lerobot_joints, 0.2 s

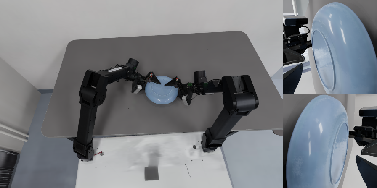R joints -1 98 40 4 -64 -142, 325 -145 55, 24 88 -42, 14 40 91, 90. L joints -30 130 92 -26 63 153, 346 -68 60, -27 -86 -43, 11 41 -90, 90. Camera -131 22 843, 48 -1 -88, -6 -100 -2
{"right_j1.pos": -0.6, "right_j2.pos": 98.4, "right_j3.pos": 39.9, "right_j4.pos": 4.5, "right_j5.pos": -63.9, "right_j6.pos": -141.7, "right_grip.pos": 100, "left_j1.pos": -30.0, "left_j2.pos": 130.5, "left_j3.pos": 91.6, "left_j4.pos": -26.2, "left_j5.pos": 62.9, "left_j6.pos": 153.0, "left_grip.pos": 100}

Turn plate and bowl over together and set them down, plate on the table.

{"right_j1.pos": 0.2, "right_j2.pos": 98.6, "right_j3.pos": 39.9, "right_j4.pos": 6.0, "right_j5.pos": -62.9, "right_j6.pos": -140.0, "right_grip.pos": 92, "left_j1.pos": -30.5, "left_j2.pos": 130.6, "left_j3.pos": 90.8, "left_j4.pos": -24.2, "left_j5.pos": 62.0, "left_j6.pos": 151.5, "left_grip.pos": 94}
